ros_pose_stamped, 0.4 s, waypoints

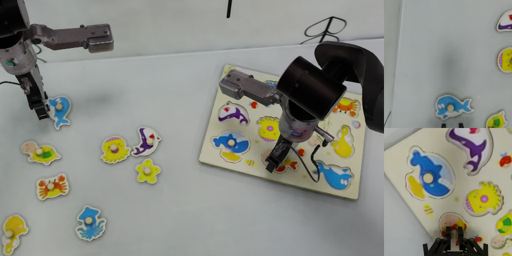R 451 -143 21, 0 1 -100, 75 -66 0, 11. L 557 307 49, 0 0 -100, -96 -28 0, 21. Camera 115 21 847, 44 0 -90, 0 -100 0
right_pose: {position: {x: 0.4511, y: -0.1435, z: 0.0208}, orientation: {x: -0.910, y: -0.415, z: -0.002, w: 0.002}}
right_gripper: {position: 0.0108}
left_pose: {position: {x: 0.5569, y: 0.3072, z: 0.0491}, orientation: {x: -0.799, y: 0.602, z: 0.001, w: 0.001}}
left_gripper: {position: 0.0210}

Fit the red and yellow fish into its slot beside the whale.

right_pose: {position: {x: 0.4518, y: -0.1437, z: 0.0284}, orientation: {x: -0.910, y: -0.415, z: -0.003, w: 0.004}}
right_gripper: {position: 0.0209}
left_pose: {position: {x: 0.5566, y: 0.3069, z: 0.0489}, orientation: {x: -0.799, y: 0.602, z: 0.000, w: 0.001}}
left_gripper: {position: 0.0208}
